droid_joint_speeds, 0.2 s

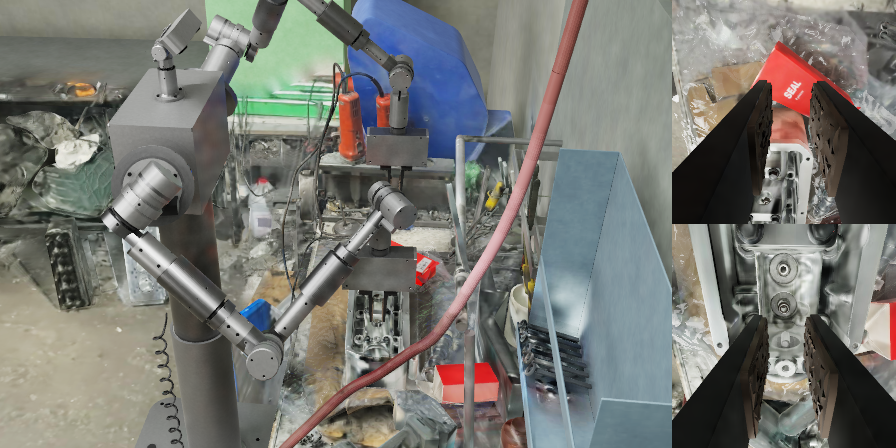R joints 139 -83 -86 -93 37 134 -60, 443 -289 206, 0 0 -100, 100 4 0, 18. L joints -68 91 84 -102 -28 -51 86, 459 145 248, 0 0 -100, 100 5 0, 19. Camera 487 -1560 1301, -9 82 -56, 99 10 0

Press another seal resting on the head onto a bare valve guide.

[0.02, -0.01, -0.01, -0.01, -0.01, 0.01, 0.02, 0.76, 0.00, 0.00, 0.00, 0.00, 0.00, 0.00, 0.00, 0.76]
